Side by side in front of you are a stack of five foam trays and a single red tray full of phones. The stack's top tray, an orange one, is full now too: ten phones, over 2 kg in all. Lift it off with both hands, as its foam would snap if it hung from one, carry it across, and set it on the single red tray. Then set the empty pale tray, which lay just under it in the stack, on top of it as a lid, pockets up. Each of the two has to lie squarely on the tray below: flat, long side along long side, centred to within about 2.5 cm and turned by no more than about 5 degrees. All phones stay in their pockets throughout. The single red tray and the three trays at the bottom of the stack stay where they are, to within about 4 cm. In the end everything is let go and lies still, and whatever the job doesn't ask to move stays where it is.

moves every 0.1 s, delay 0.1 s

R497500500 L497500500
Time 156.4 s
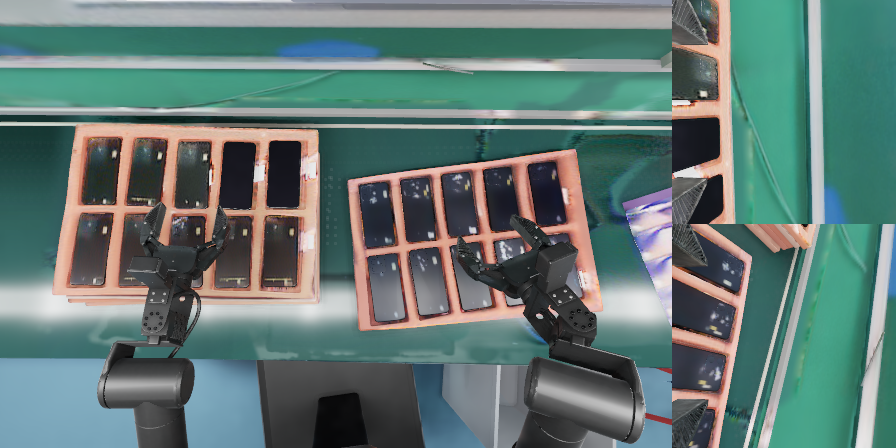C582 R571677279470558576593502536108e578664156 L432676292506526596600501494108e429668146

R493501500499500501500 L494501499499501500500
R483501500498499504500 L487503498497502500500e476495501
R476501500498498505500 L480503497495503501500e469493502
R469501500497498506500e498504510 L472503496494503502500
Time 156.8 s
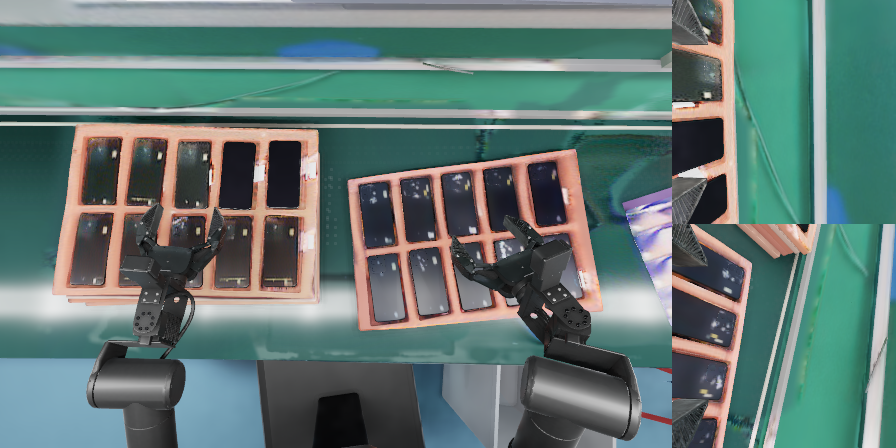C582 R566678279468559574593505536108e578665158 L429677291509529595600500491108e424667147

R464502500497498507500e496505513 L470502496494504501500
R464501501497497507500 L469502496494504501500
R463502500496497507500 L467503497493503501500
R463501501497497507500 L468503497493503501500
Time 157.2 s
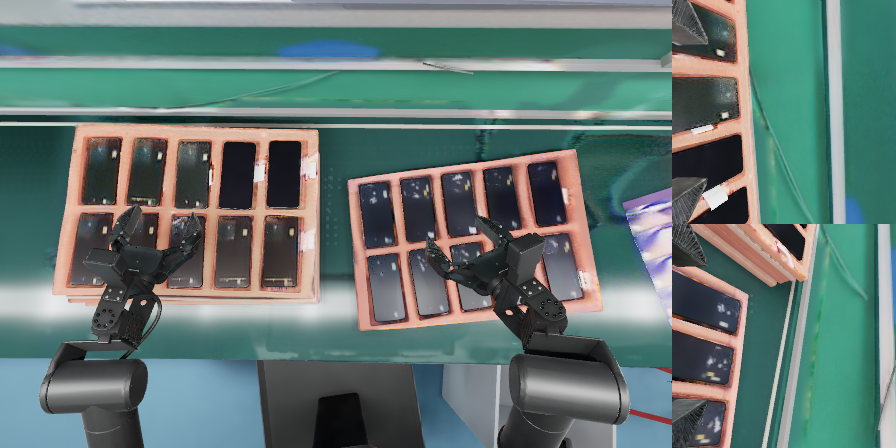C582 R553680279460560570591516538108e575667163 L418679289515538591599499484108e414664149

R462500500497497507500 L467502497494504501500
R462502499497497506500 L468504496494504500500
R462502500497496506500e489505513 L467504496493503501500
R462504499496496506500e491504512 L468504496493504501500
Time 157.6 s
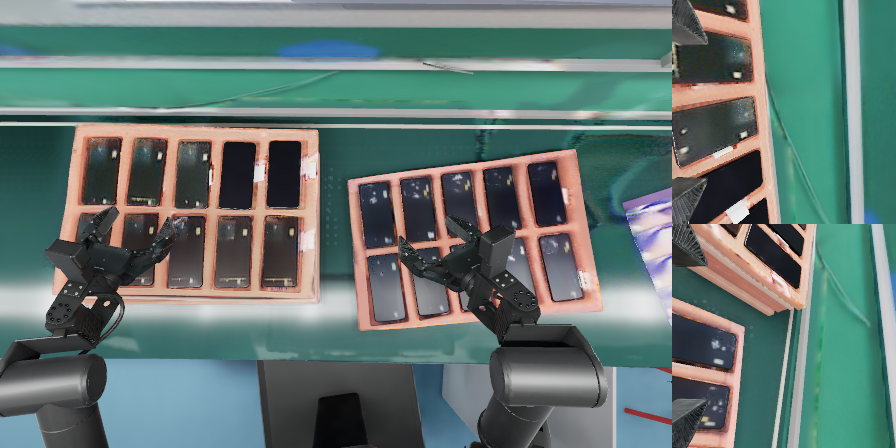C582 R538681279452559565588526541108e569670168 L407680288520547586598498478108e404659152

R466504501496497504500 L468503496493504501500
R464504500496497504500 L467505495492504501500
R465505500495497503500 L468505496492504500500
R466505500495496502500 L468505496492504500500
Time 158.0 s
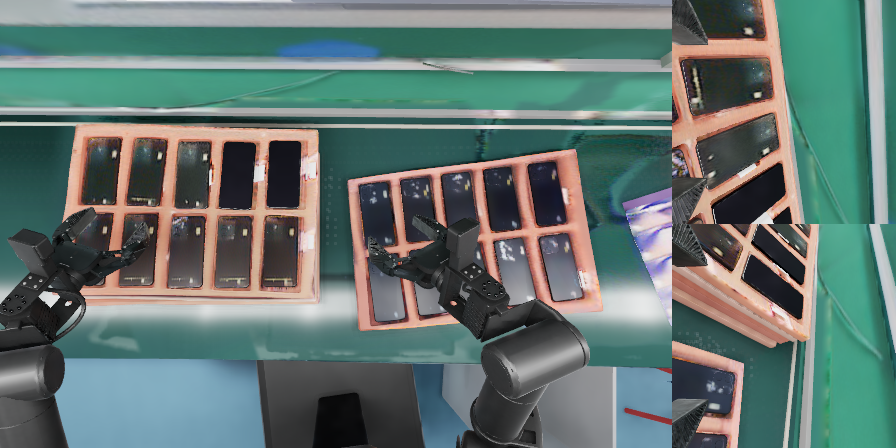C582 R523683278445559560584534543108e567671173 L395682286526556578596495471108e394652156

R468506501496496501500 L469506496492505501500
R465506500496496501500 L469506496492505501500
R463506499496496501500 L470508496491505501500
R464506500495495499500 L470508496491505501500
